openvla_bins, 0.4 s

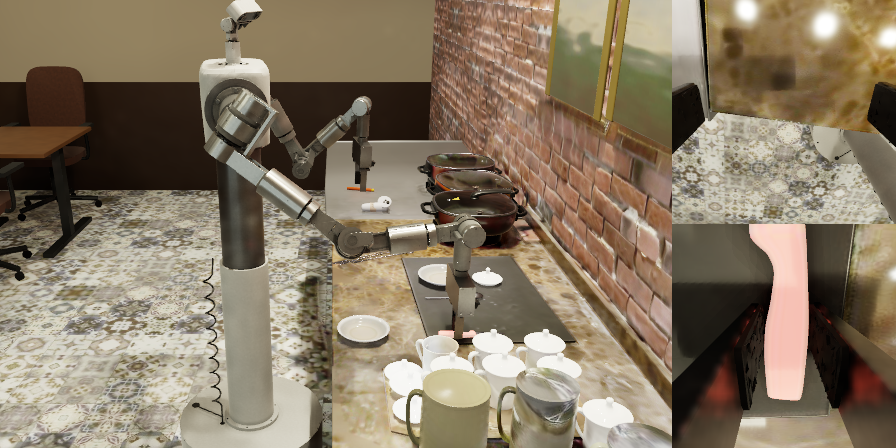R 335 297 1811, 0 94 34, 3 34 -94, 24. L 96 -155 2571, -3 94 34, 16 34 -93, 94. Base. Head -25 49. Camera 922, 0 -94 -34

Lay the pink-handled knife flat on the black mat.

128 129 128 128 128 128 107 128 128 128 128 128 128 255 128 128 128 128 128
